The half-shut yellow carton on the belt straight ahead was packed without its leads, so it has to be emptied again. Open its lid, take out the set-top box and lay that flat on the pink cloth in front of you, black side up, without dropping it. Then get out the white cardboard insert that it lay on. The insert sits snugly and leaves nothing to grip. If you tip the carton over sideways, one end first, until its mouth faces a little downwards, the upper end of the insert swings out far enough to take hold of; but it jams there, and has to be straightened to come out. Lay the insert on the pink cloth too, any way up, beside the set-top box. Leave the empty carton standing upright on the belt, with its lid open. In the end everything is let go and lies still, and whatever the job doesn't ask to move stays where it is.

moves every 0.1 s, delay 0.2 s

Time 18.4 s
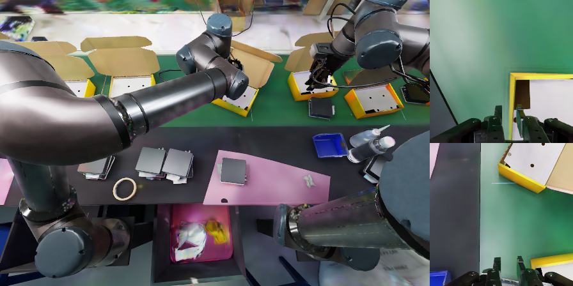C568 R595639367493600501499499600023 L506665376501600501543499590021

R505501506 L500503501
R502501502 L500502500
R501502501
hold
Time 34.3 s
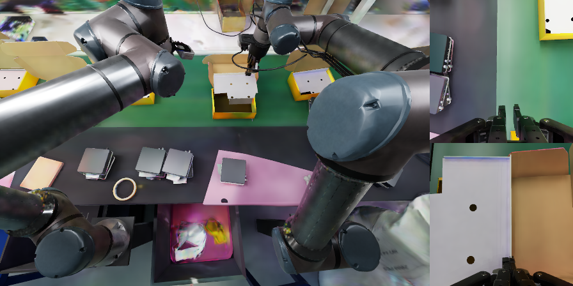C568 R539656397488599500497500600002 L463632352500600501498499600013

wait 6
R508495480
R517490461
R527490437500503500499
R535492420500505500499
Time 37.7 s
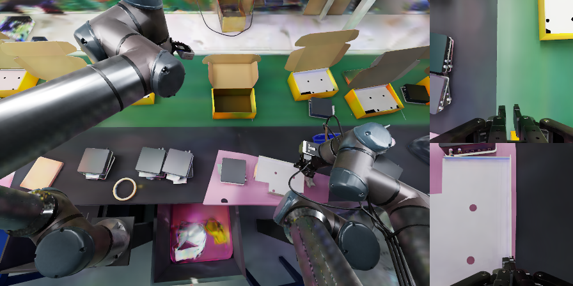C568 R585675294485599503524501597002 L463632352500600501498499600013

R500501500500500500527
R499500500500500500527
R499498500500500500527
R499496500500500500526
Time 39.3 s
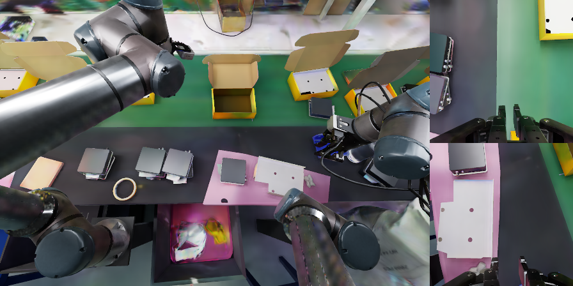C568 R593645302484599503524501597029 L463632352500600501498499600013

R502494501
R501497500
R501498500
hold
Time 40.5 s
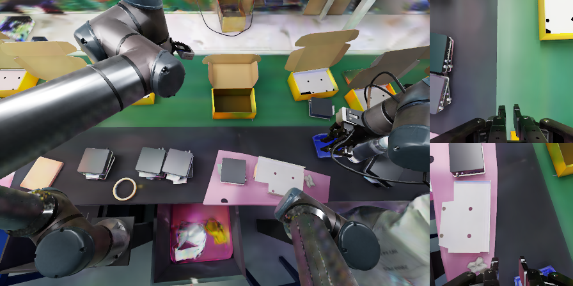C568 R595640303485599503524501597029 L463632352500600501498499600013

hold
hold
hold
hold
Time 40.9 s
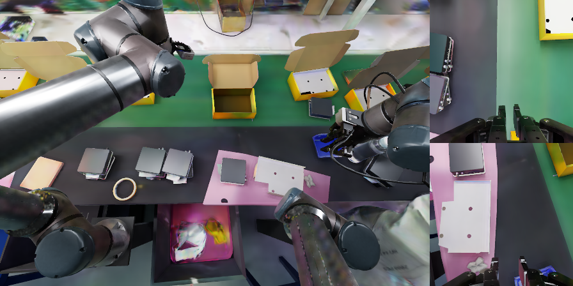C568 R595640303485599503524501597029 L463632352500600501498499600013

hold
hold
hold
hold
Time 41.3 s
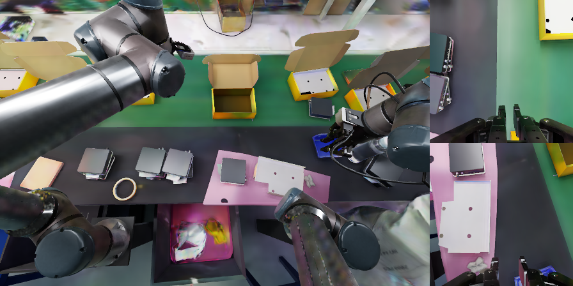C568 R595640303485599503524501597029 L463632352500600501498499600013

done
